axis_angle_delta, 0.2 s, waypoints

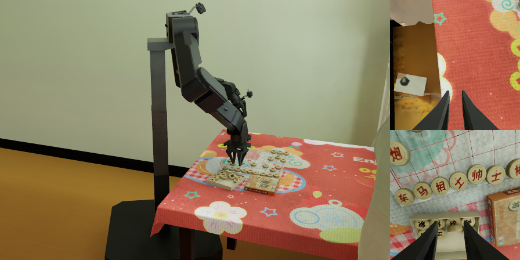R 322 -404 64, 3 1 -100, 73 -68 1, 32. L 472 104 111, 47 -31 -83, -54 -84 0, 16. Base. Camera -44 -1969 797, 11 93 -34, 99 -12 0

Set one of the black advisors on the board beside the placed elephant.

right position: -2.2 -1.5 0.0; rotation: -0.02 -0.02 1.00 13.8; gripper: 3.1
left position: 0.0 0.0 0.0; rotation: 0.91 0.09 -0.40 0.1; gripper: 1.6
base: 0.0 0.0 0.0
